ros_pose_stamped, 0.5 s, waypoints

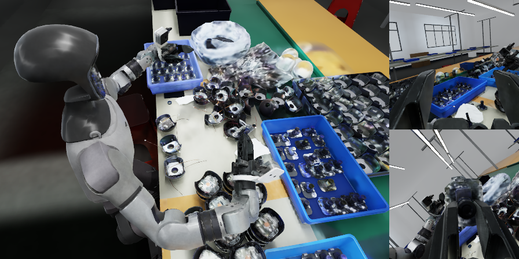R 342 -125 245, 38 86 33, 72 -5 -69, 15. L 297 242 290, 50 -81 30, -82 -56 -13, 56. Camera 105 -407 697, 21 61 -77, 94 -33 0
right_pose: {position: {x: 0.3421, y: -0.1250, z: 0.2451}, orientation: {x: -0.570, y: -0.097, z: -0.448, w: 0.681}}
right_gripper: {position: 0.0154}
left_pose: {position: {x: 0.2973, y: 0.2419, z: 0.2904}, orientation: {x: 0.495, y: -0.321, z: 0.730, w: 0.346}}
left_gripper: {position: 0.0560}

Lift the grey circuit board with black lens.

right_pose: {position: {x: 0.3093, y: -0.1871, z: 0.3091}, orientation: {x: -0.450, y: -0.115, z: -0.549, w: 0.695}}
right_gripper: {position: 0.0002}
left_pose: {position: {x: 0.2972, y: 0.2419, z: 0.2902}, orientation: {x: 0.495, y: -0.321, z: 0.730, w: 0.345}}
left_gripper: {position: 0.0567}
